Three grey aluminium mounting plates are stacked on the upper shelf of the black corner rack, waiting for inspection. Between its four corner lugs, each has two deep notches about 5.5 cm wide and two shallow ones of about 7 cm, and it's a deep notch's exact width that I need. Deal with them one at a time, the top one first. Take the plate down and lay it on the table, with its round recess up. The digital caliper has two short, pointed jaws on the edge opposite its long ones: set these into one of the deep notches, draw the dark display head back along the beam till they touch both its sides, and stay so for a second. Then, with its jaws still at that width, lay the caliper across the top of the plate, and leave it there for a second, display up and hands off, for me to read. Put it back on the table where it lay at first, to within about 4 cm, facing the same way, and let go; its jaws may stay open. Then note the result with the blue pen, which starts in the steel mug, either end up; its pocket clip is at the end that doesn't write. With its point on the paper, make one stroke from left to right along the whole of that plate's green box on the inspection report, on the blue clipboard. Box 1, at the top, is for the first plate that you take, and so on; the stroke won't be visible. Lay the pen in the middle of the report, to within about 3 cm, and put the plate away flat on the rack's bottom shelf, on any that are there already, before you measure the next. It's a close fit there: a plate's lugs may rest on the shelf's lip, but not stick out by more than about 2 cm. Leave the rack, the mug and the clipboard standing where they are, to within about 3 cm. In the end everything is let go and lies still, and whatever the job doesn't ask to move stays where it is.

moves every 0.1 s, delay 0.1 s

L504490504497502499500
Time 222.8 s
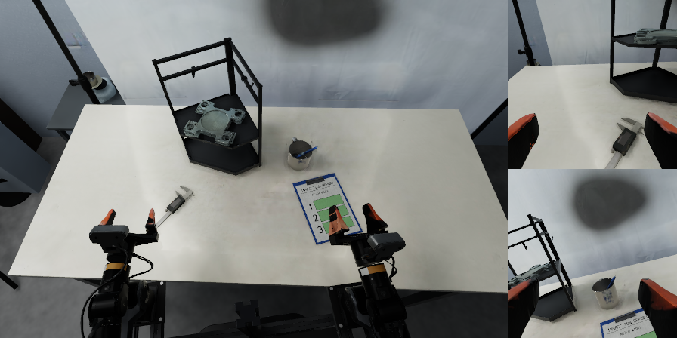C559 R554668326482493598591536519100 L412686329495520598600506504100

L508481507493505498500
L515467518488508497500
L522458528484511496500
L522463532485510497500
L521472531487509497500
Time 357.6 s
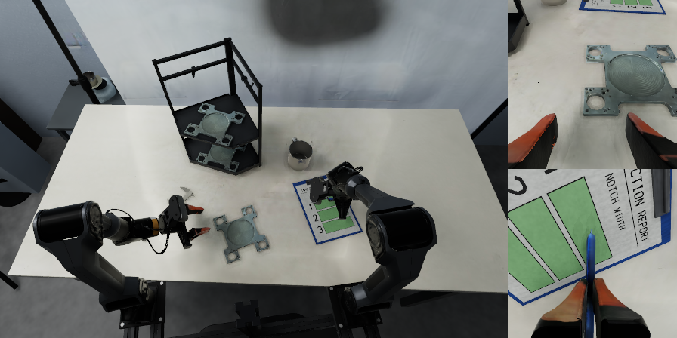C559 R566720354524596517516479596008 L455721336579553531537499407064

R478503500501536528493 L506504500
R477502502502535529493 L512508501
R478502504503532526493 L519514501
R481503503502529524493 L523519500499500501500
R486504501501522519493 L519518498
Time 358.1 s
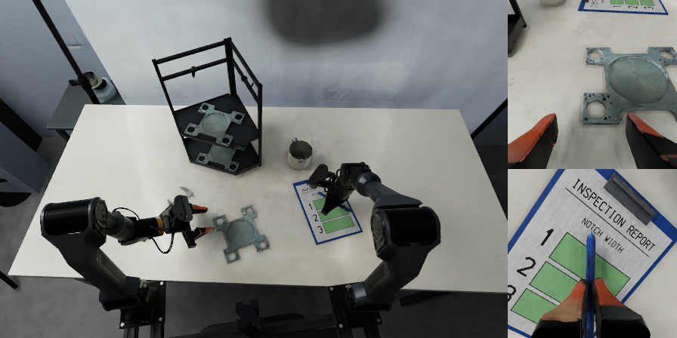C559 R558722354497599515561490579008 L458723337579553531537500407064

R489505501501517515493 L514516498
R494508501501509509493 L509514498
R497509501501505505493 L506513498
R500510501 L504510497
R501510501 L502506497
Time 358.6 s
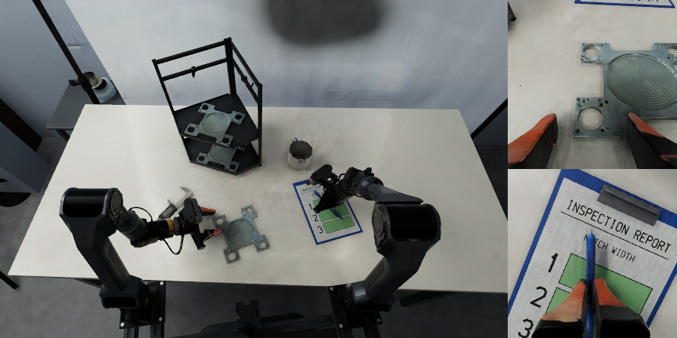C559 R553727355483597519578502562008 L464728338578554531537500407064

R501506501 L502504497
L502503496
R501498501 L502503496
R501498501 L501503496
R501498501 L501503497
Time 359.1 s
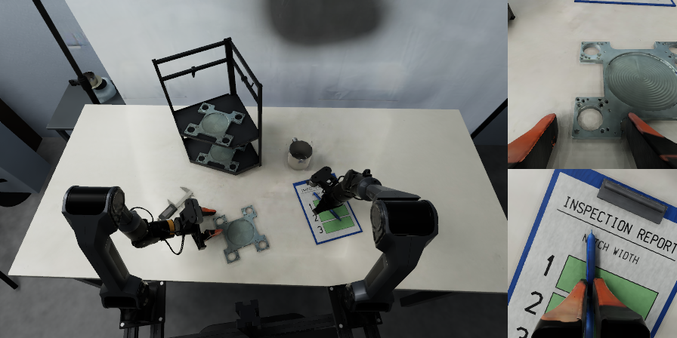C559 R553730355483597520579502561008 L464729338578554531537500407064

R501498500 L500502497
L500501498
hold
hold
hold
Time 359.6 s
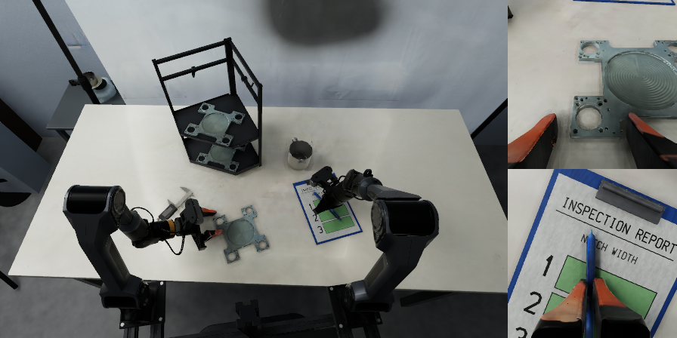C559 R553730355482596520579502561008 L464729337578554531537500407064

hold
hold
R499499499499500500517 L500501500
R499499500499500500517
R499499500500500500512 L500501500499500500467
L500501500500500500467
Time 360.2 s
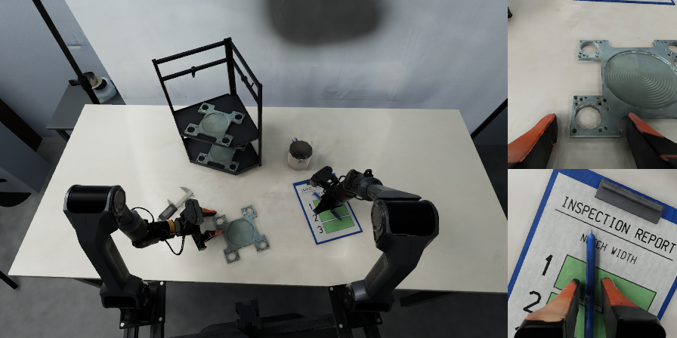C559 R554730355482596520579502562022 L464730337578554531537500407064

L500501500500500500482
L500501500500500500488
L500500500500500500488
L500500500500500500488
R500492501
R500484501
R500477500 L500490500
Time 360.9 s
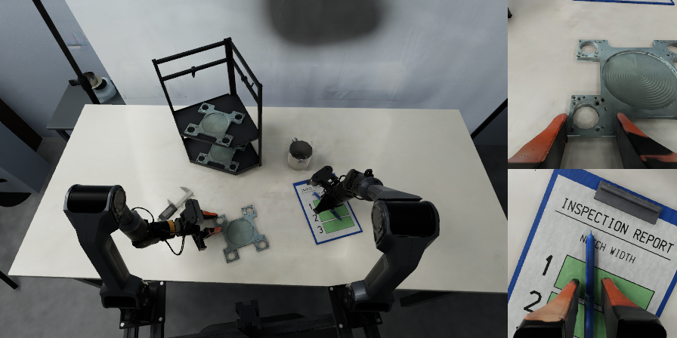C559 R554728355482596520579502561023 L464730337578554531537500407044

R500473500 L499479500
R500474499 L495473508499495500490
R500476499 L492470514499490499490
R500485499 L482471531500480498490
R500493499 L473471545501472498490
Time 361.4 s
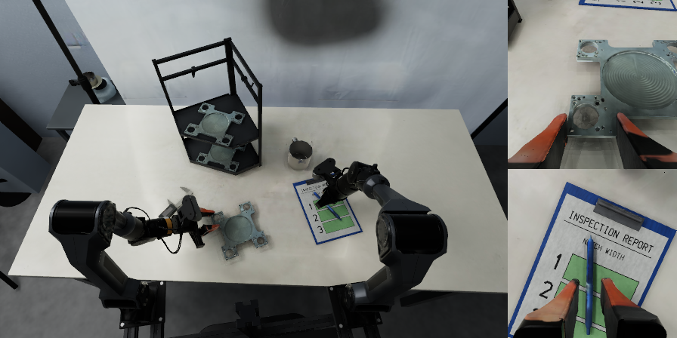C559 R553718356482596521579502562023 L462724338575556534542499409044

L466474555501465498490
L462474562502462497490
L463479560503463497490
L465482556503465497490
L469485553504469498490
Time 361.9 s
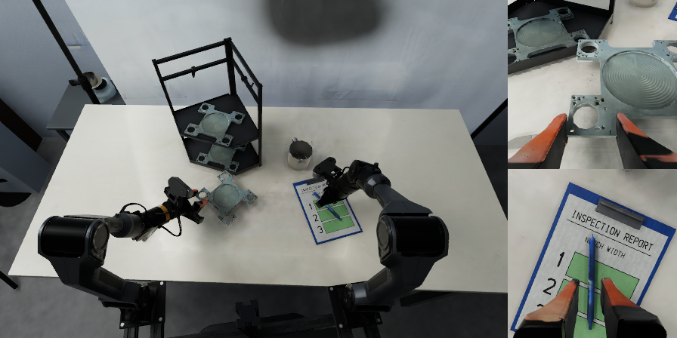C559 R553717355482596520579502562023 L449719358551559563577500437044

L472489552504471498490
L481491554504476498490
L488491557504481498490
L498489554505489498490
L505488549505494498490
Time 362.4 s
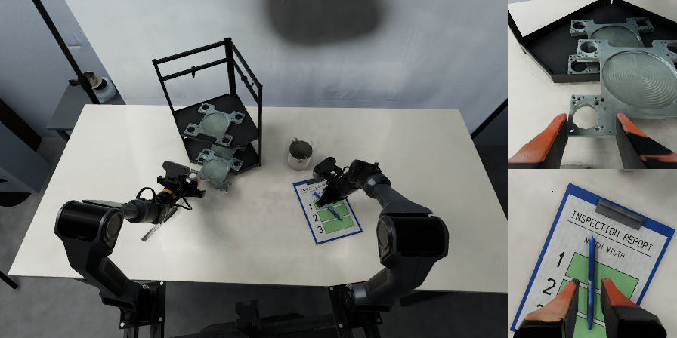C559 R553717355482596520579502562023 L441721377526559576594501467044

L507487533505498499490
L505486519504499499490
L503485511504499498490
L503485509504499498490
L503484510505499498490
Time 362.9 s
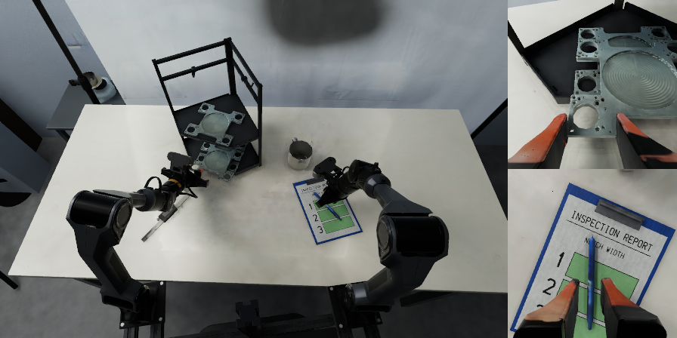C559 R553717355482596520579502562023 L442722385524560577595501469044

L503484511505500498490
L502485509505500498490
L501488506504500498490
L501491504503500499490
L500493503
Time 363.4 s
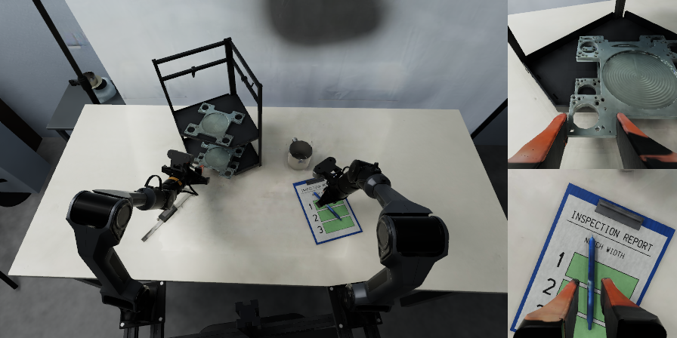C559 R553717355482596520579502562023 L443720387524558578595501470044

L500495502
L500498501
hold
hold
hold
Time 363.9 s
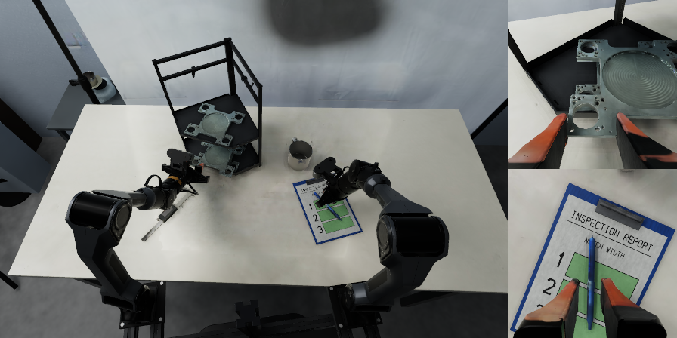C559 R553717355482596520579502562023 L443718387525556579595501470044

hold
L501503508
L503505516
L504508521
L504511518499499500490
L503513514
L501512509
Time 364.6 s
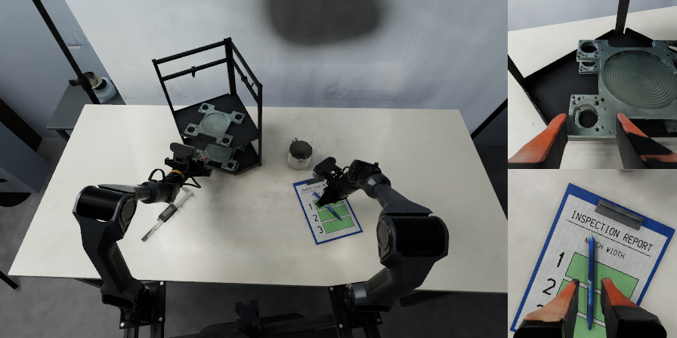C559 R553717355482596520579502562023 L445718394525554581595501470044

L501512506
L501513503497500501490
L501514502497500501490
L501515500496500501490
L500515499496500501490
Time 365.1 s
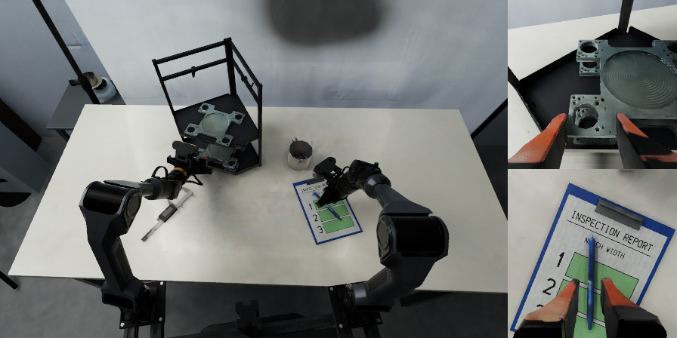C559 R553717355482596520579502562023 L445721397525554580595501470044

L500516498496500501490
L500513498496500501490
L500511498497500501490
L500508498
L500507498
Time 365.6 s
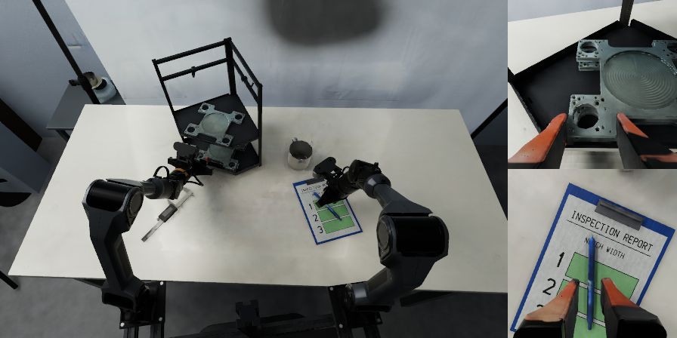C559 R553717355482596520579502562023 L445723397524556579595501470044

L500507498
L500507498
L500506498
L500504498
L500502499
hold
L501502499
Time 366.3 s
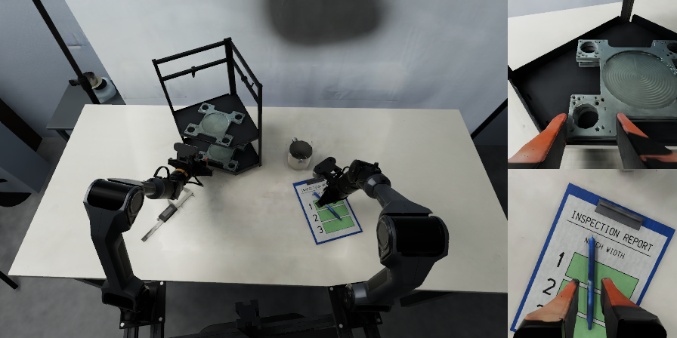C559 R553717355482596520579502562023 L445724397524557579595501470044

L501502499
hold
hold
hold
L500501499500501500514
L500501499500501500512
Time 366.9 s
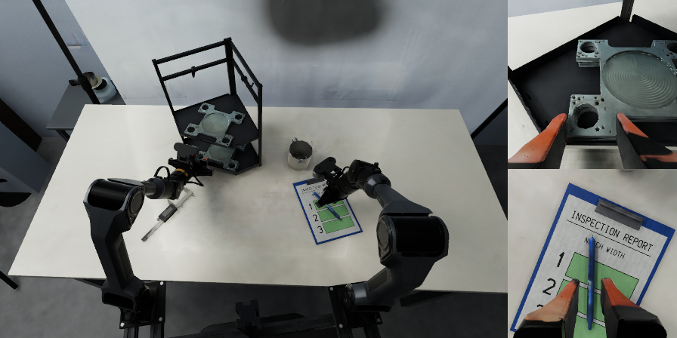C559 R553717355482596520579502562023 L445724397524557579595501470046

L500501499500500500508
L499502499
L499502498
L500502498
L499496495
L498489492
L497487482499501501500
L496488472
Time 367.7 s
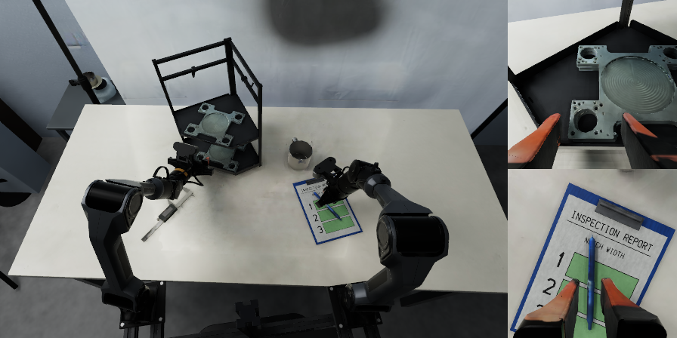C559 R553717355482596520579502562023 L445722397524555580595501470055

L495489459496501501500
L495488449495501501500
L498477454494502500500
L501468462494502500500
L504456474493502500540
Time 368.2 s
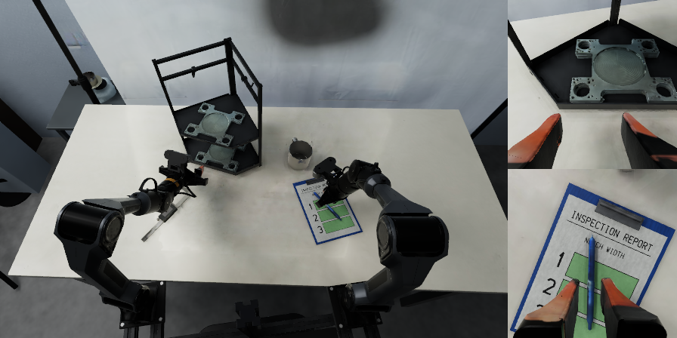C559 R553717355482596520579502562023 L443712382525557578595500469055

L506450481491502501540
L507446487490501502528
L507444489489501503509
L507447493489499504500
L508450496488499505500
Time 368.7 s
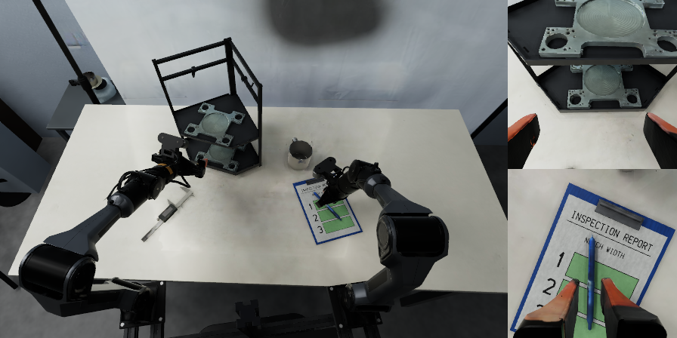C559 R553717355482596520579502562023 L446689377526565572594499467098

L512463507489498506500
L514473516490499507500
L519494534491500508500
L523507547491501509500
L526515555493501509500
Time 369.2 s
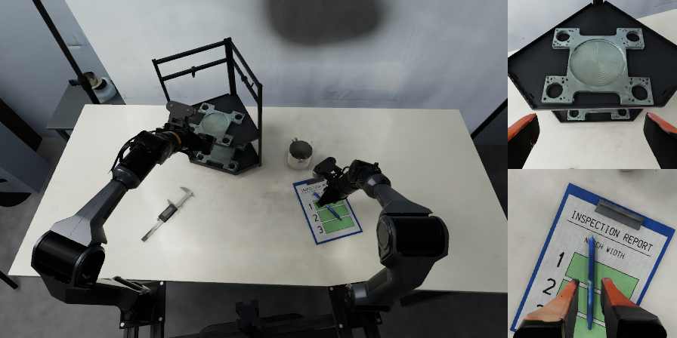C559 R553717355482596520579502562023 L453674386520573565594504467098

L526518557494501509500
L520516546495501507500
L515513534496501506500
L506508517497501504500
L502504505497501503500
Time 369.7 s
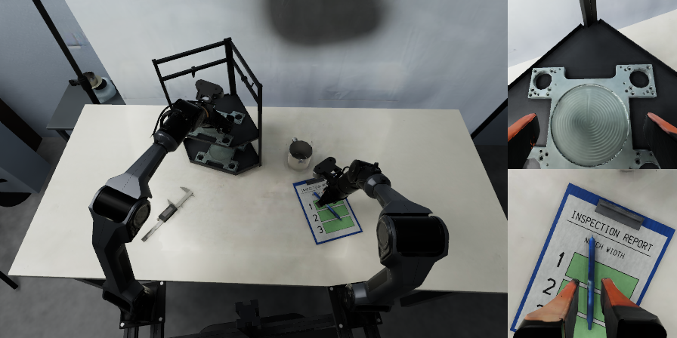C559 R553717355482596520579502562023 L464680407515578561593510465098

L499502499498500502500
L499502497
L499503497
L499503497
L498503498
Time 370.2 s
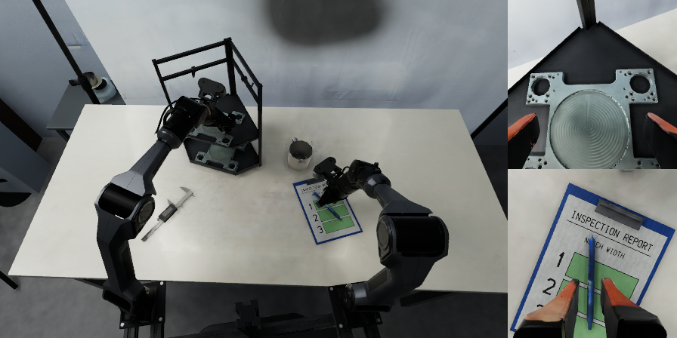C559 R553717355482596520579502562023 L464680408514579560593511465098

L499502498
hold
hold
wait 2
L500507501
L501513501500501501500
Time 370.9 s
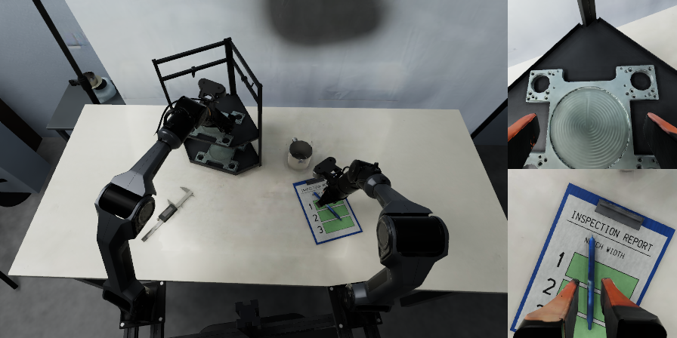C559 R553717355482596520579502562023 L464680407513579560593511465098

L501511502
L502511503
L502510503
L502508502
L499505503
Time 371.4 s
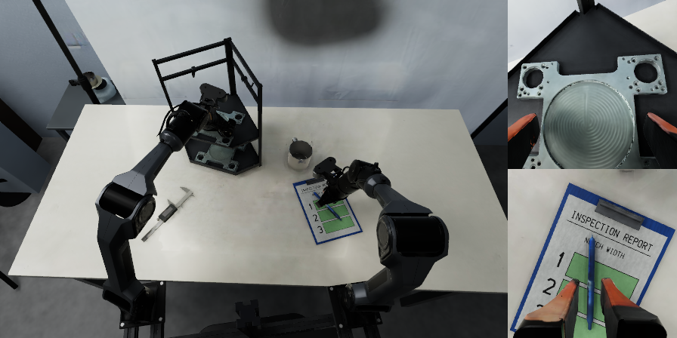C559 R553717355482596520579502562023 L464685407512580558592513463098

L497503504
L494503504500499497500
L492503504499499496500
L492504503498499493500
L494504502497499491500
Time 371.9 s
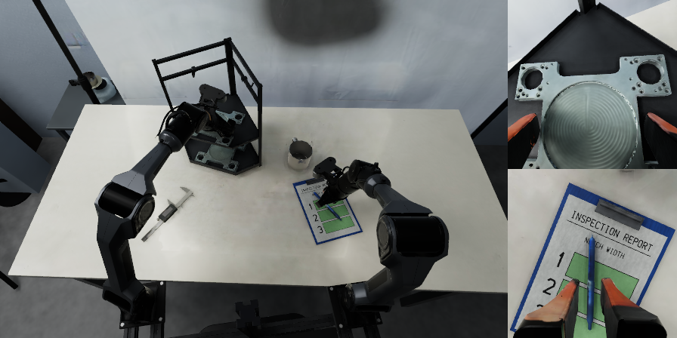C559 R553717355482596520579502562023 L463686407514580559592512463098

L497504502497499491500
L498503501498500492500
L499502501499500495500
L499501502500500497500
hold
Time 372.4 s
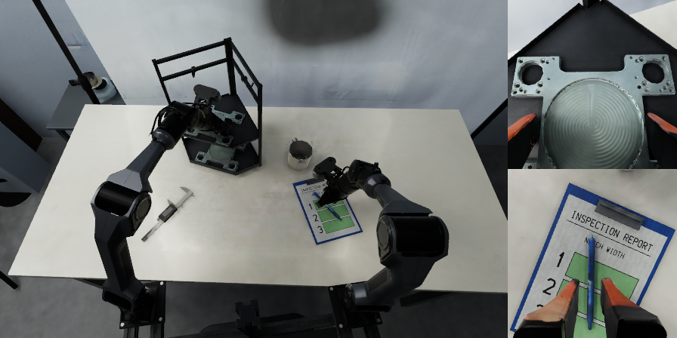C559 R553717355482596520579502562023 L462687408521580556593502463098

L499500502
L499500502
L498500502
hold
hold
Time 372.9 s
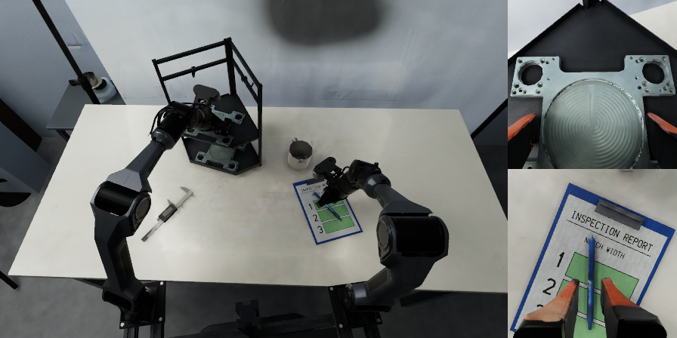C559 R553717355482596520579502562023 L462687408521580556593501463098

hold
hold
L500500500500499500483
L500500500500499500483
L500500500500500500489
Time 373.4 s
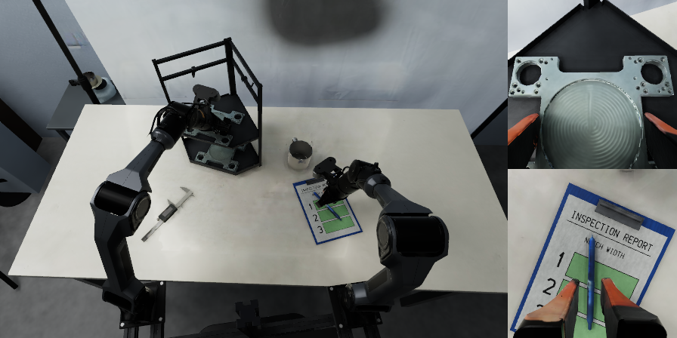C559 R553717355482596520579502562023 L462687408522580556593500463094

L500500500500500500489
L500500500500500500489
L500492500
L500484500
L500477500
L500470500
L501473501
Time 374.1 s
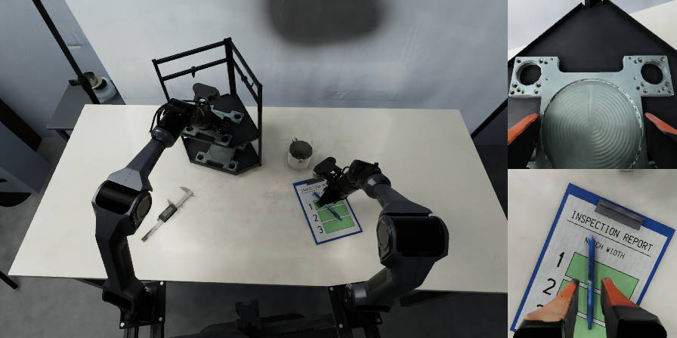C559 R553717355482596520579502562023 L462686408521582554593500464094

L501480501
L501486501
L501488501
L502488501
L502488501
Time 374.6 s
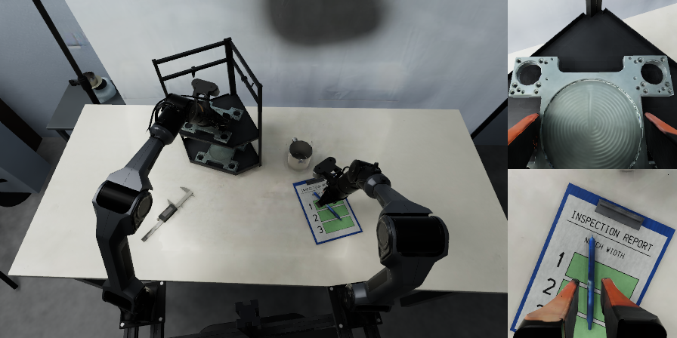C559 R553717355482596520579502562023 L462683408520582554593500464094

L502489501
L501492500
L501494500
L500496499
L500496499
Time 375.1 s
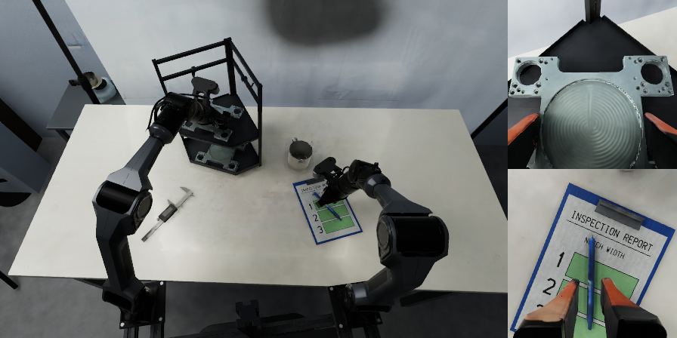C559 R553717355482596520579502562023 L462681408521581555593500464094

L500497500
hold
hold
hold
L499499489
L499499477
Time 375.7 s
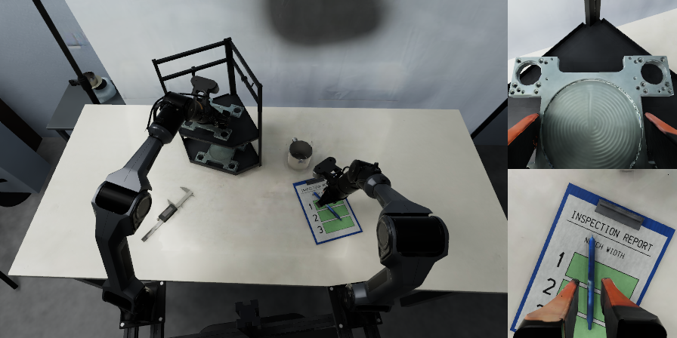C559 R553717355482596520579502562023 L462680408521580555593500464094

L498497459502500501490
L498495449505501502490
L500494440510504504490
L500493438514507506490
L503498436516511505490
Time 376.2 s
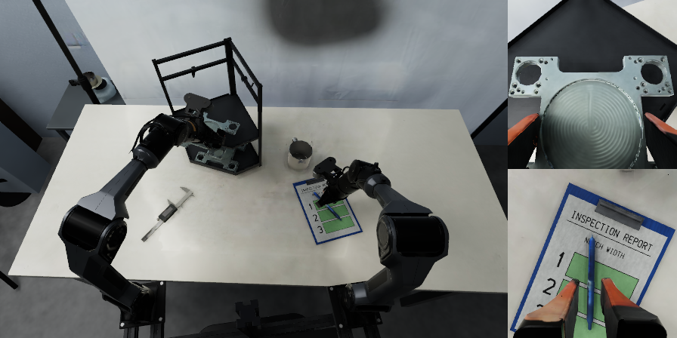C559 R553717355482596520579502562023 L459678387520579558592505461094

L506503435517514504490
L514515438515517503490
L520524441513520503490
L528536447509523503490
L533545451505525503490
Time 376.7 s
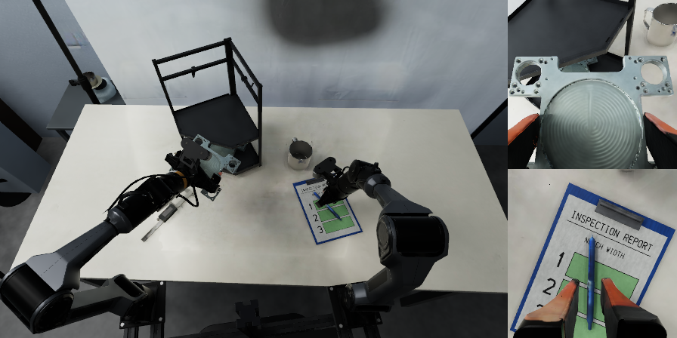C559 R553717355482596520579502562023 L460681362528568568583518447094

L537551455501526502490
L538555457497527502490
L539556457493526501490
L540559457490526501490
L535562460486524502490
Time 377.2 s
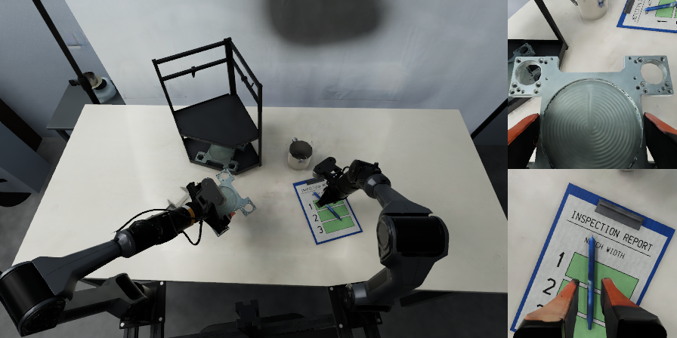C559 R553717355482596520579502562023 L473702341550569553557520420094

L530562463482521502490
L520556472481515501490
L511551480481509501490
L504538490487504501490
L501527495492501500490
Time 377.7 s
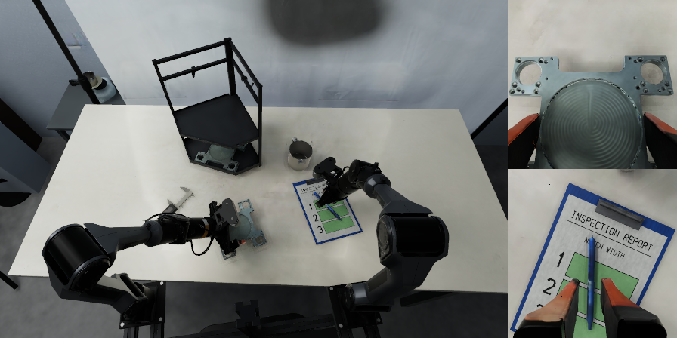C559 R553717355482596520579502562023 L482724330557578525536504407094

L500521496496500500490
L500519497
L499516496
L498513494
L497510493
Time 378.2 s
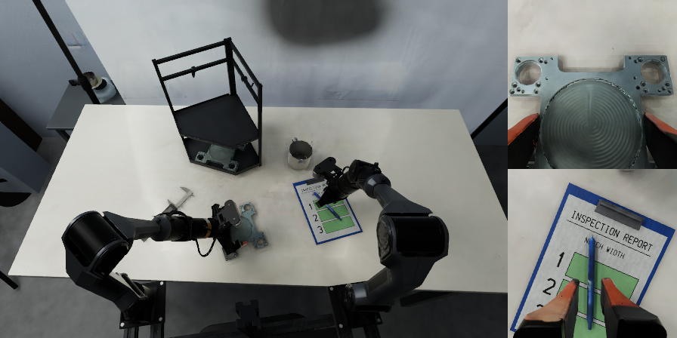C559 R553717355482596520579502562023 L482729331557579523536501407094

L497509493
L497509492497501501490
L497509492497501501490
L498507494
L499505497
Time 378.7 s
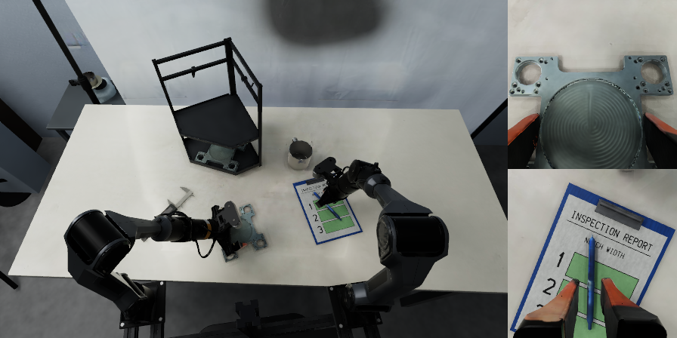C559 R553717355482596520579502562023 L482730330557579522535500407094

L498504497
L498504497
L498504497
L498504498
L498504498
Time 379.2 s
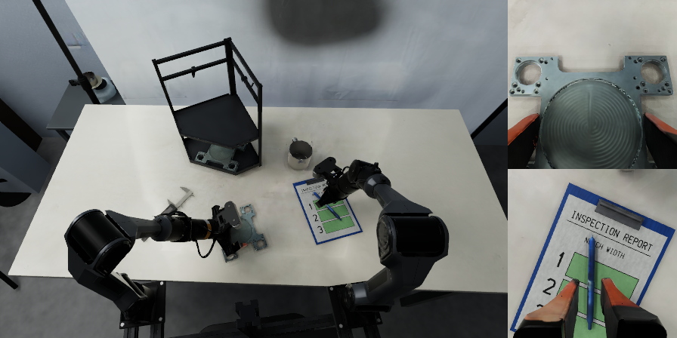C559 R553717355482596520579502562023 L482730330558579522535500406094

L498503498
L498503498
L498502499
L498502499
L498502499
L498502499499499501514
L498502499499499501506
L498502499
L497502500
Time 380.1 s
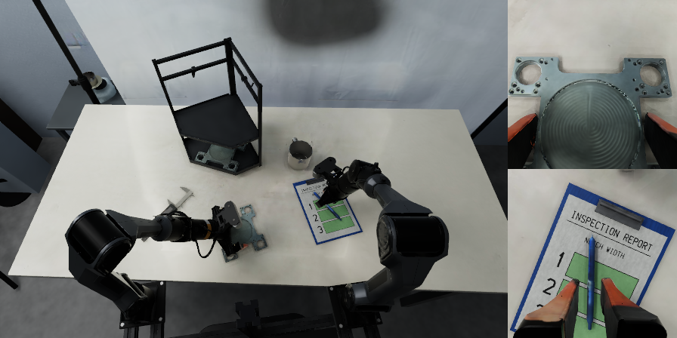C559 R553717355482596520579502562023 L483730329558579521536498407098

L497502500
L497502500
L497497500
L497492500
L497487501
L498481503
L498472505510502501500
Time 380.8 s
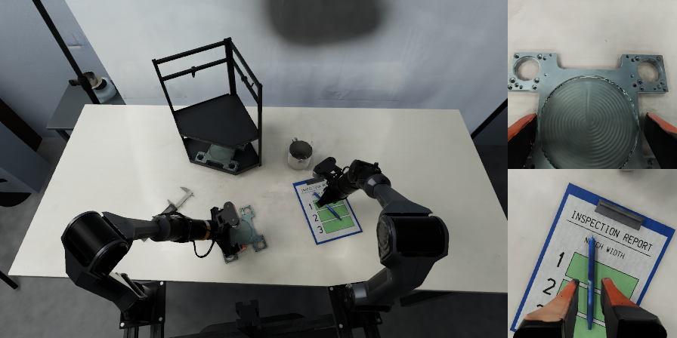C559 R553717355482596520579502562023 L481730328556581519537496407098

L498463508517504501500
L487465508521504504500
L474471506521503507500
L460480505519501512500
L452485504517500515500
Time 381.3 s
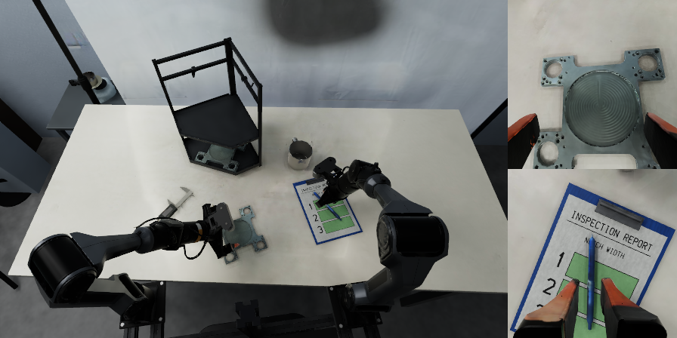C559 R553717355482596520579502562023 L474721328552579531534514407098

L447489504516497516500
L464488505510500511500
L463488505508499511500
L458487505504497511460
L448488502502494512460
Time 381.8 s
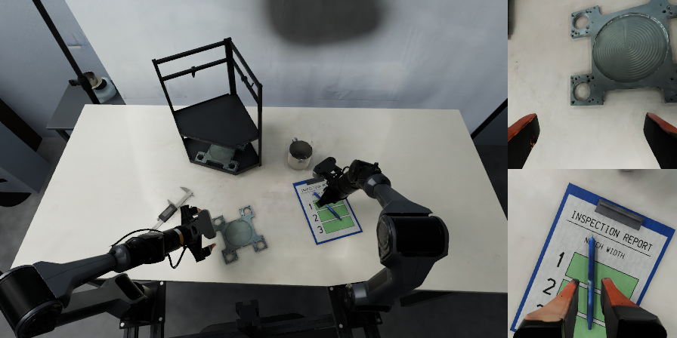C559 R553717355482596520579502562023 L456719329536582545533534412091

L443490499498491511461
L443491497496489509480
L446491497494486505493
L448490499493484502500
L451489501492482497500
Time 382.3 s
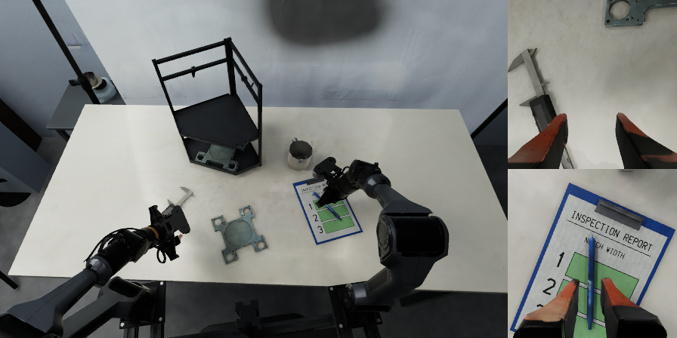C559 R553717355482596520579502562023 L431719328515589543546532417045

L453488503492480494500
L458493503491481488500
L461499503490481485500
L471503504492487484500
L479503505494491486500
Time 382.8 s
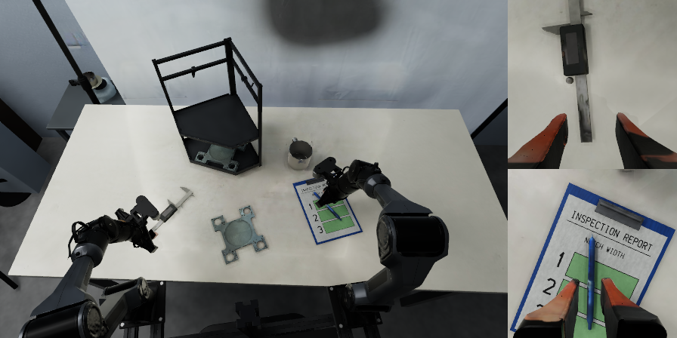C559 R553717355482596520579502562023 L412720327515594531575510434045

L489499506498497491500
L495495507502500497500
L499493506503502500500
L499492506503503501500
L499493506503503501500
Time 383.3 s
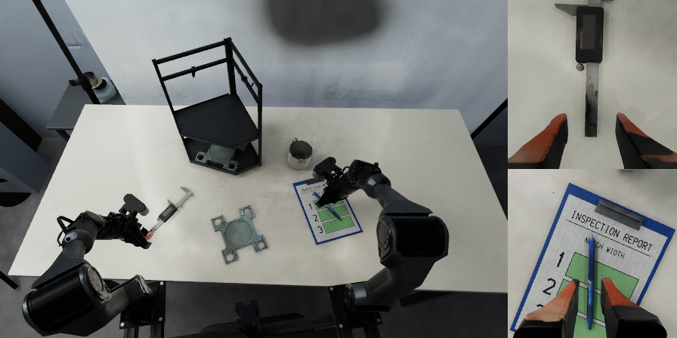C559 R553717355482596520579502562023 L408722327522594526581498441045

L499493506503503501500
L499493506503503501500
L499495504
L500496503
L500498501
